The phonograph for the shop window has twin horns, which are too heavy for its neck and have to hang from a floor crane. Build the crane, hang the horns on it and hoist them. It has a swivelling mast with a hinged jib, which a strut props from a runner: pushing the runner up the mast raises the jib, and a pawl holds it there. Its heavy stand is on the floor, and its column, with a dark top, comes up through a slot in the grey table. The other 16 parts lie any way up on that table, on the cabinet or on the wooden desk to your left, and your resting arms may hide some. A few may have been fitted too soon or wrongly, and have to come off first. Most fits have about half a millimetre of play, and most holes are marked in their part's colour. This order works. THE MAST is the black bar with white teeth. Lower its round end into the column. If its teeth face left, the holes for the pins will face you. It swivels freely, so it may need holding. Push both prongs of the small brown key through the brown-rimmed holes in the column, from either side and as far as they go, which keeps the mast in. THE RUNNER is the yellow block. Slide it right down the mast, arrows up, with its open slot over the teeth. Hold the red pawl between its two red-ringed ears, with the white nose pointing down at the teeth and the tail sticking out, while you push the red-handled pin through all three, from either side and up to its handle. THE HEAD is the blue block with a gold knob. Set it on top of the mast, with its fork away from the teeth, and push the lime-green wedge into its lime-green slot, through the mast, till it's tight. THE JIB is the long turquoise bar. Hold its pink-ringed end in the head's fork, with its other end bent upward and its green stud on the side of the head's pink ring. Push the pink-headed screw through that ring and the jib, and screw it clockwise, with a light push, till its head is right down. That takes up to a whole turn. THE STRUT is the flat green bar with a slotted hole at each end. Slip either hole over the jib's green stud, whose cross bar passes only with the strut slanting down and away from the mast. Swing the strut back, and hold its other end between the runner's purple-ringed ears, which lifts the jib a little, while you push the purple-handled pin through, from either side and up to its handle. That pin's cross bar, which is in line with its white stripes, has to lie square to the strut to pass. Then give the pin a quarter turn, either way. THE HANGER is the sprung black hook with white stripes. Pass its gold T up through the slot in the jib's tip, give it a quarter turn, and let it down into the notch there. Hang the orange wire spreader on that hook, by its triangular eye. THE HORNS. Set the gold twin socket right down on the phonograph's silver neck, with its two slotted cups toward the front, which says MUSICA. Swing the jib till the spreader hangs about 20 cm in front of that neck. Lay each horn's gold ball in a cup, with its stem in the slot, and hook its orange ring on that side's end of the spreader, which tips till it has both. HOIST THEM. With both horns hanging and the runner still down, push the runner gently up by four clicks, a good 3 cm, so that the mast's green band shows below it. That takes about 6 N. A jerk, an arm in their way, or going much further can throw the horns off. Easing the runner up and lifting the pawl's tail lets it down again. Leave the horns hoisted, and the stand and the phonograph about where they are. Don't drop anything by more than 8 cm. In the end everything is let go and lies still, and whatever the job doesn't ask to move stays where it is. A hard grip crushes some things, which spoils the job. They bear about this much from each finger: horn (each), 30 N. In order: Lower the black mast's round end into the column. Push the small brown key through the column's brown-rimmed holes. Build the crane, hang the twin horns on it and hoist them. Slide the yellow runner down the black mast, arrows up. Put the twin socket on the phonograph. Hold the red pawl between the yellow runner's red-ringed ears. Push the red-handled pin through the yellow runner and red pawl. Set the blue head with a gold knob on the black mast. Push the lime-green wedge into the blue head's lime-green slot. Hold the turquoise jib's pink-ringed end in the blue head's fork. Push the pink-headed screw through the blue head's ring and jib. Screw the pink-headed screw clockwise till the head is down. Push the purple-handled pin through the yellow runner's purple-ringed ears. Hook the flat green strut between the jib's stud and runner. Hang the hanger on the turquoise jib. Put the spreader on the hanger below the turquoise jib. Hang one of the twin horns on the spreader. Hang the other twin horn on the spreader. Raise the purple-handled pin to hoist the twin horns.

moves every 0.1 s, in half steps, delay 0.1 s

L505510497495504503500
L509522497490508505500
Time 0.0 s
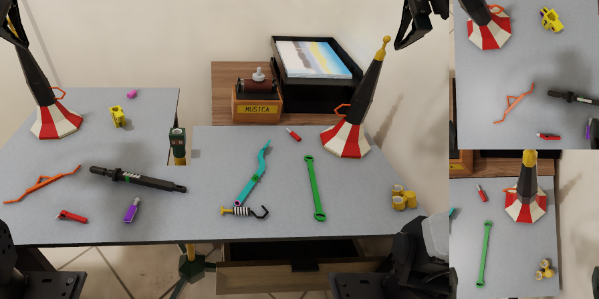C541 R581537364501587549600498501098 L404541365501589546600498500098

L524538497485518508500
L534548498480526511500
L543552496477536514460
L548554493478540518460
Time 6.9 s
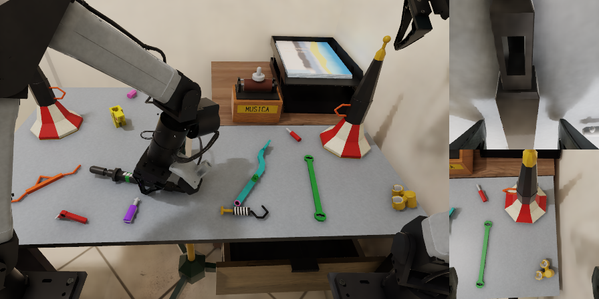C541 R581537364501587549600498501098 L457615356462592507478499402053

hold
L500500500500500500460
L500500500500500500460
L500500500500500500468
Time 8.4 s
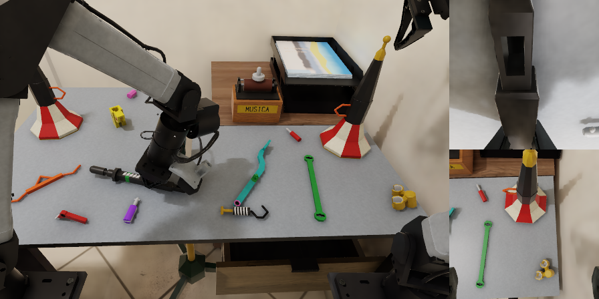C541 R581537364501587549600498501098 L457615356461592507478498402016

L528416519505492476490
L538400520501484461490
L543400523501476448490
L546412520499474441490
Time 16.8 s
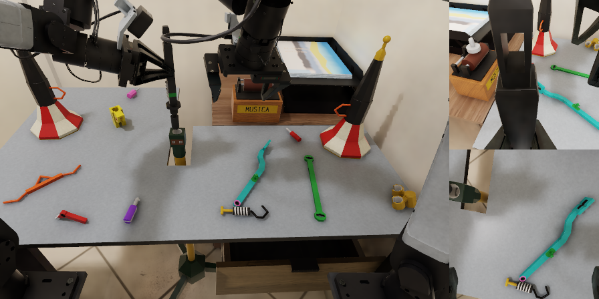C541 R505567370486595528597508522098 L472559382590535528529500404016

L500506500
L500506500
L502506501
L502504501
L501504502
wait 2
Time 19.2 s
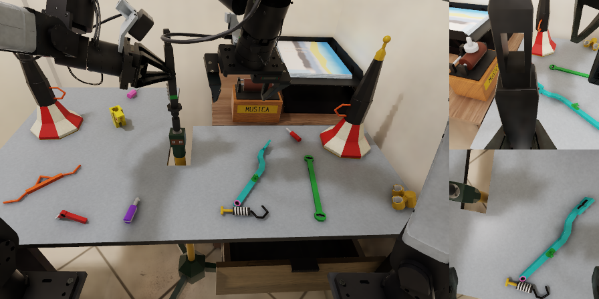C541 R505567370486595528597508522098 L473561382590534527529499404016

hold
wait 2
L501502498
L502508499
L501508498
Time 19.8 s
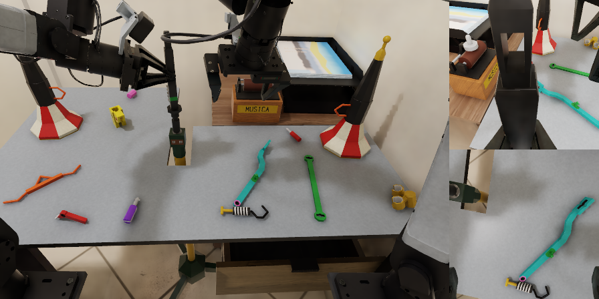C541 R505567370486595528597508522098 L473561382590534527529500404016

L501510498
L500512500
L500508500
L500504500
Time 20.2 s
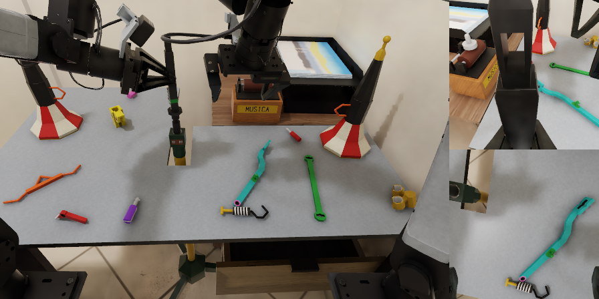C541 R505567370486595528597508522098 L473563382590534527529500404016

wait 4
L500504500
L500506500
L499514502
L498520501
L497540503
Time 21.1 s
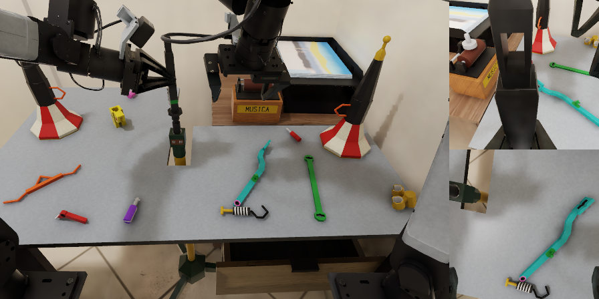C541 R505567370486595528597508522098 L473564382590533527529501404016

L495554503496498501490
L496550505
L494544505
L494540505
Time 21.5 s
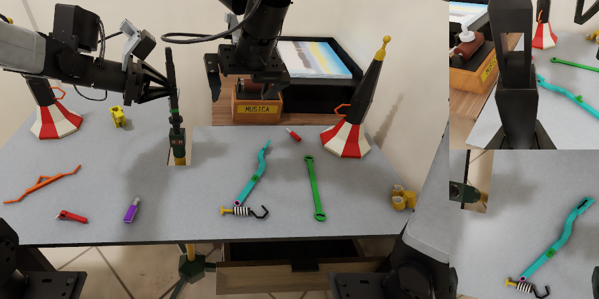C541 R505567370486595528597508522098 L473570382590533527529500404016

L495542503495498503490
L494538505495498503490
L493534504497498503490
L493530502497498503490
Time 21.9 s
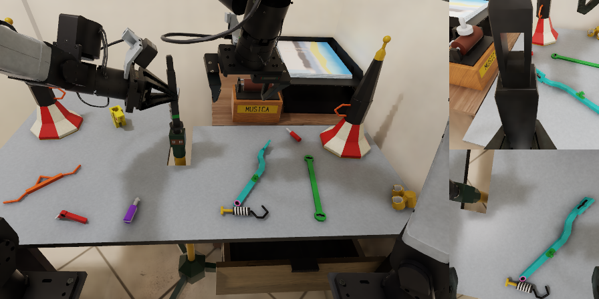C541 R505567370486595528597508522098 L473573382590534527529500404016

L493530502
L493534502
L493534502495498503490
L496528501
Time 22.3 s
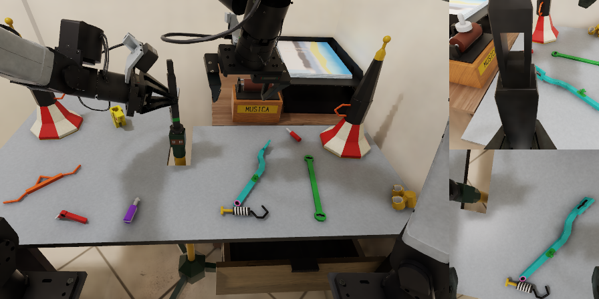C541 R505567370486595528597508522098 L473575382590534527529500404016

L499520498496500501490
L499520498
L498518499
L498518499493500502490
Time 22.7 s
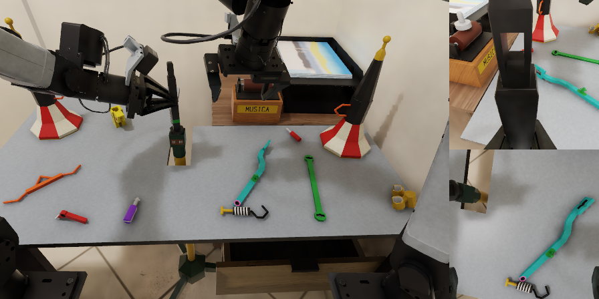C541 R505567370486595528597508522098 L473575382590534527529500404016

L498516499493500502490
L498516499
L498516499
L498514499
L498514499
L498512501
L498512501
L498512499
L498510499
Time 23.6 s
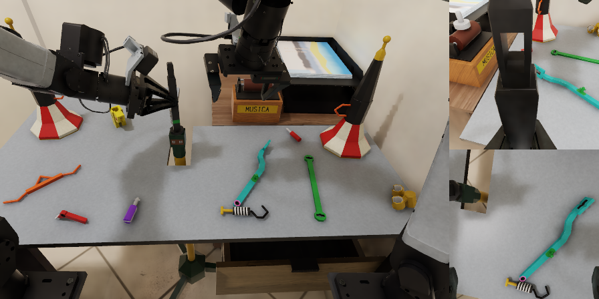C541 R505567370486595528597508522098 L473576382590533526528500404016

L498510499
L498512499
L498510499
L498510499
L498510499
L498510499
L500506500499498502490
L500502500500500500490
L500502500500500500522
L500502500500500500522
L500500500500500500518
L500480500509500498500
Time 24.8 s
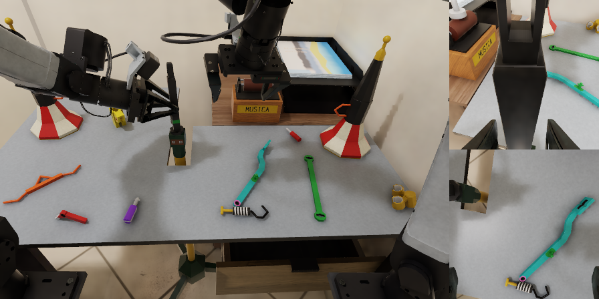C541 R505567370486595528597508522098 L473579381590536525528495404037

L500476500509500497500
L500476500509500498500
L492468498511500497500
L483458495512502495500
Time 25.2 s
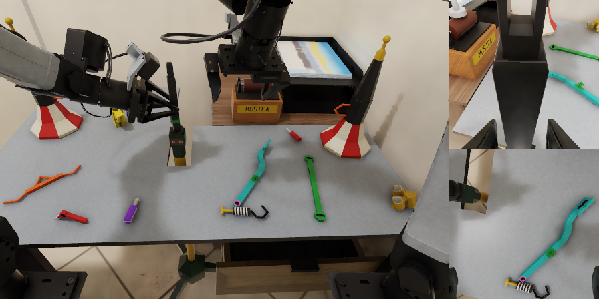C541 R505567370486595528597508522098 L473577381590535526528498404037

L472460490510504495500
L465466485506504495500
L461472484506504495500
L465474485507504496500
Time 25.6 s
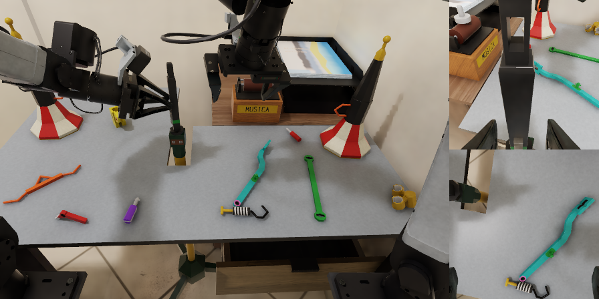C541 R505567370486595528597508522098 L468575380590535526529497404037

L468478488507506498500
L474482490507506498500
L479478494509506497500
L482472499511504497500
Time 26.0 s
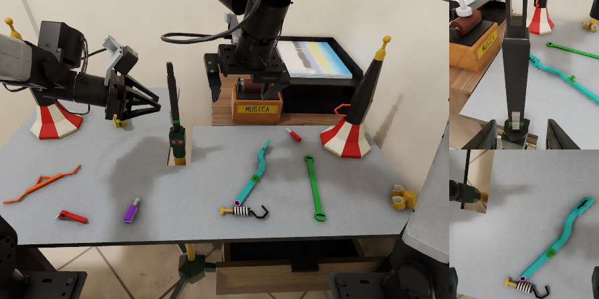C541 R505567370486595528597508522098 L463575377590536525529495404037

L482472497511504497500
L482470499511504497500
L483470501511504497500
L490468505512504495500
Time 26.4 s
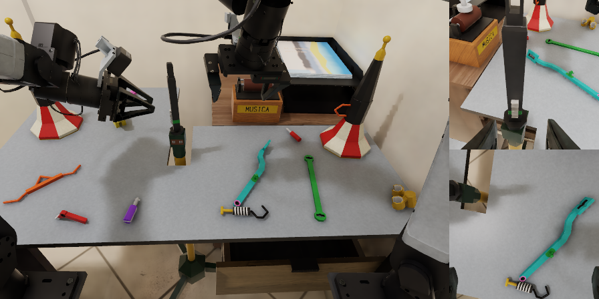C541 R505567370486595528597508522098 L460576376589537525529494405037

L496466507512504495500
L498466508512504495500
L498466508512504495500
L498468508510504495500
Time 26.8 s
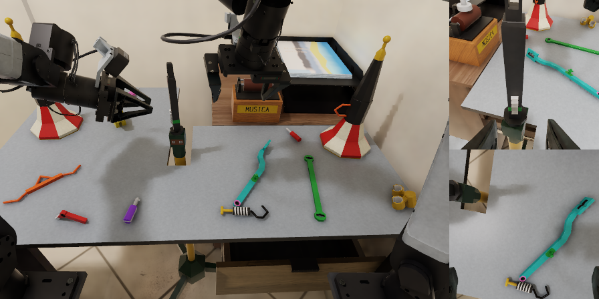C541 R505567370486595528597508522098 L460575377590536525528496404037

L499474504507502496500
L500486500
L500494500
hold
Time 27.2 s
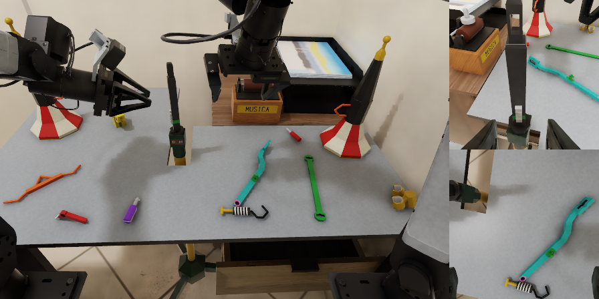C541 R505567370486595528597508522098 L460571377591534525527499404037

hold
hold
L489510501498496501500
L477516501497494503500
L453530503494488507500
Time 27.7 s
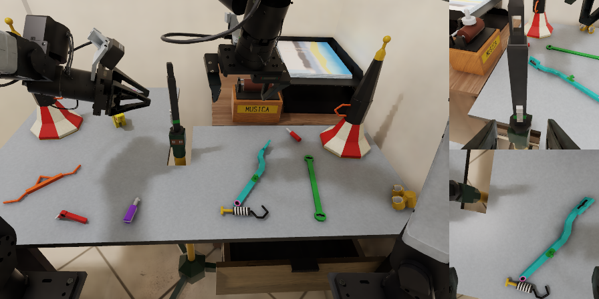C541 R505567370486595528597508522098 L457572377590535527530498405037

L435540501493482508500
L439540503495484509500
L436544498495482511513
L430548496494482513513
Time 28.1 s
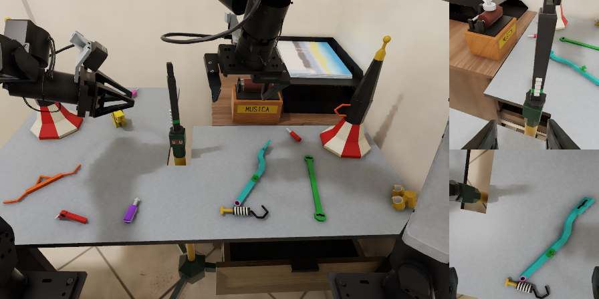C541 R505567370486595528597508522098 L448574379586537534538497408043

L420552497494478515507
L439546496496484513500
L440548491492484512500
L434554483488484511500
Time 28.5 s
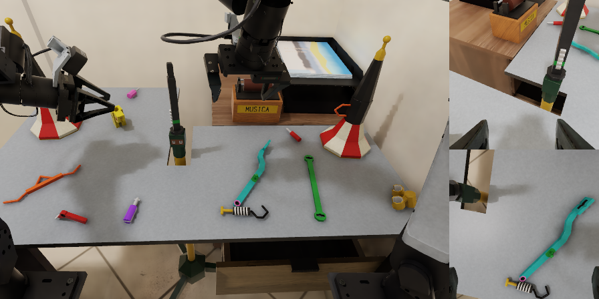C541 R505567370486595528597508522098 L434577380580541544549497413050

L422558481486480511500
L444552485491486510500
L446552480489486507500
L438554471486484506500
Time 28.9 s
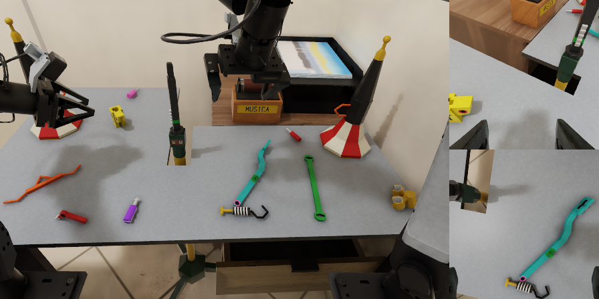C541 R505567370486595528597508522098 L425580379574544550557499418050

L425558465484480506500
L448552472488488507500
L451550469488488505500
L445548461486486504500
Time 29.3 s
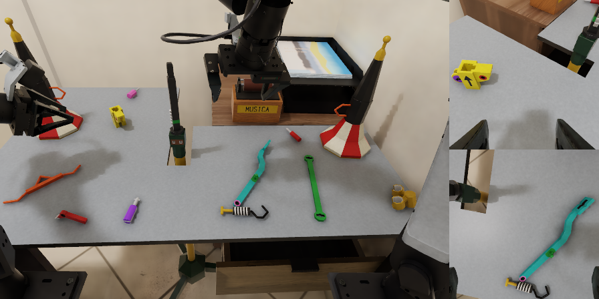C541 R505567370486595528597508522098 L413583376568547556565497424050

L430550456484480504500
L453544467489488503500
L455542464489488503500
L449540455487486500500
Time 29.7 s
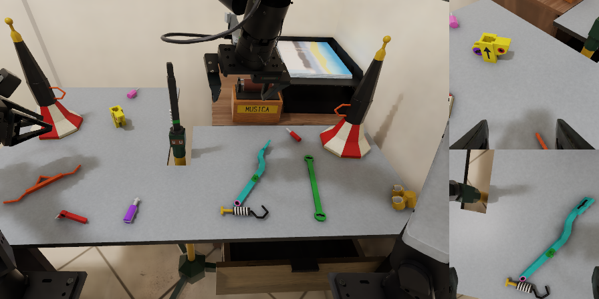C541 R505567370486595528597508522098 L403585371561550561573495432050

L434540449487482500500
L455534464491490503500
L454528465493490504500
L447522459493486504500
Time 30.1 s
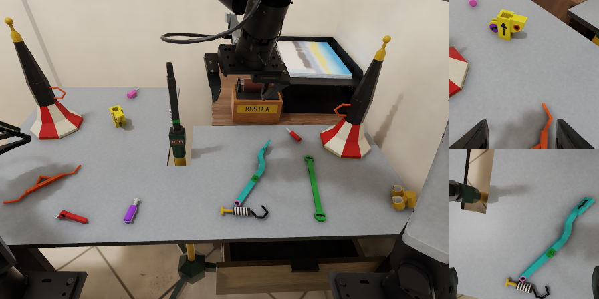C541 R505567370486595528597508522098 L393588364555552565580491440050

L433524451491480502500
L455522464493488502500
L455522464493490502500
L450520456492488500500
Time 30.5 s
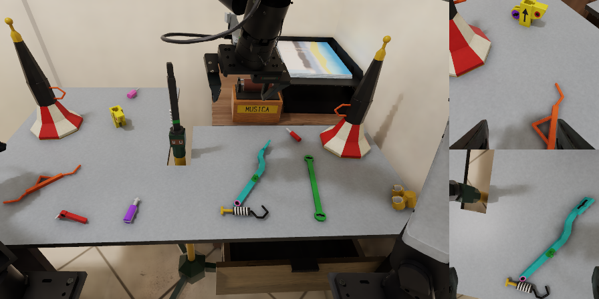C541 R505567370486595528597508522098 L382588357546553571587490451050

L436520448492482500500
L457520462494490500500
L457518462494492500500
L450516456492490498500
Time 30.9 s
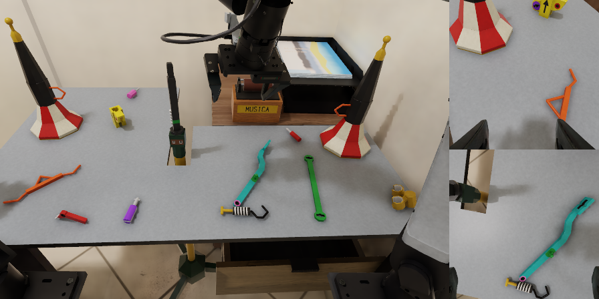C541 R505567370486595528597508522098 L374588352540554574591489459050

L436516448492484498500
L457520462494490500500
L459520463494492500500
L451518460492490498500
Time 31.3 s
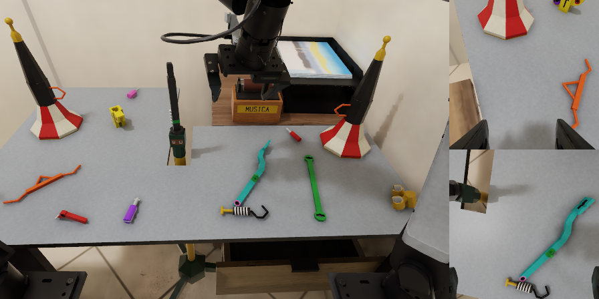C541 R505567370486595528597508522098 L364588345532554577594490468050

L435518451493486496500
L458520465493492496500
L457524468492494498500
L451524467492494498500
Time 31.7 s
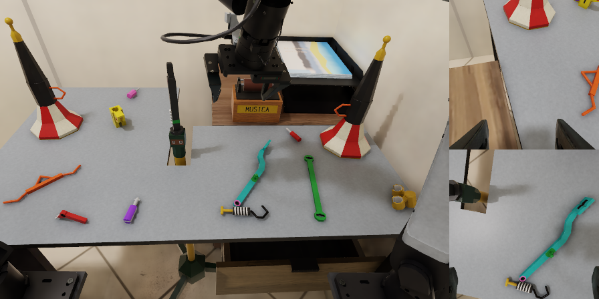C541 R505567370486595528597508522098 L352588339524556579597491477050

L435524460490490497500
L457524468492492493500
L456528472492492493500
L448530472492492493500
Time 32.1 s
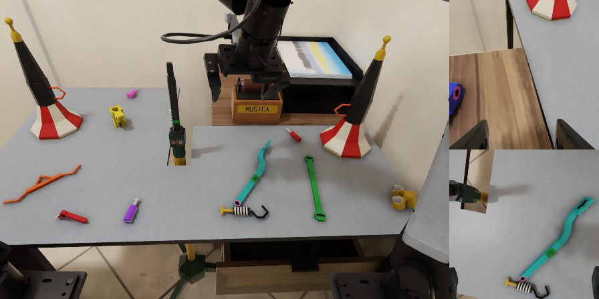C541 R505567370486595528597508522098 L341589334518557580598493483050

L433532467490488493500
L456530474490492491500
L456534472490492491500
L448536470490490491500
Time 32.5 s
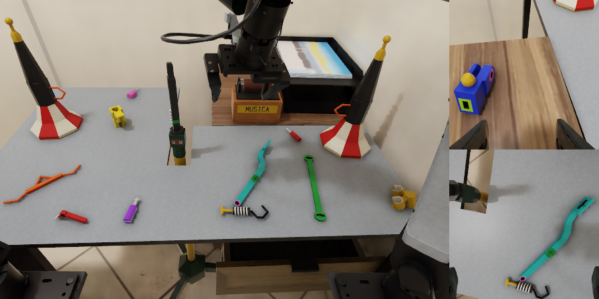C541 R505567370486595528597508522098 L331590330513559580599495488050

L434542462490486491500
L457538470491488489500
L457540470493488489500
L448542466492488491500
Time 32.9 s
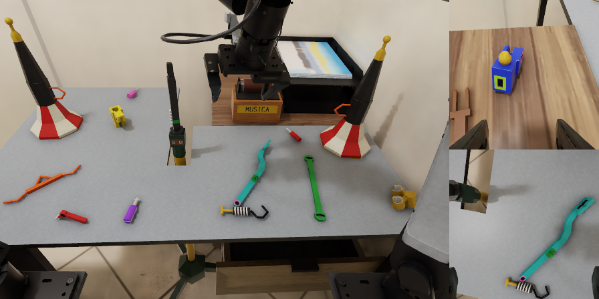C541 R505567370486595528597508522098 L322592325508561579600496493050

L435548458492486493500
L458546467493488489500
L460544467494486492500
L454542465495484496500
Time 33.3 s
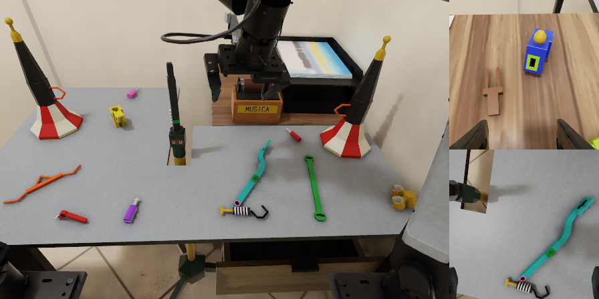C541 R505567370486595528597508522098 L311595319500562578600499501050

L451542462495482496500
L471540472496486493500
L494544498496492486500
L508548515496498484500
